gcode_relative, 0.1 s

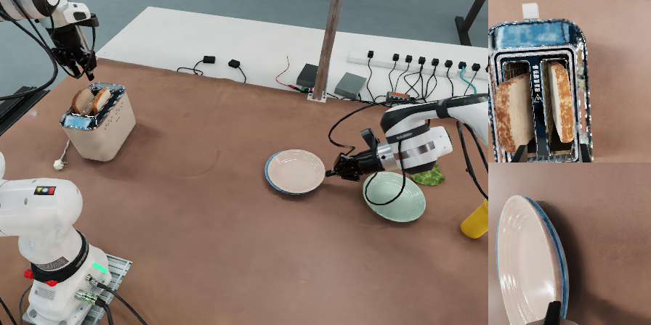R 516 -99 58, -5 77 -64, 2 -64 -77, 0. L 490 726 308, 0 -1 -100, 0 -100 1, 46. Camera -185 -17 894, 61 19 -77, 28 -96 -1

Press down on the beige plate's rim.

T1 G91 G1 X-0.1 Y1.5 Z-1.1
T2 G91 G1 X0.0 Y0.0 Z0.0 A0.0 B0.0 C0.0 S45.8
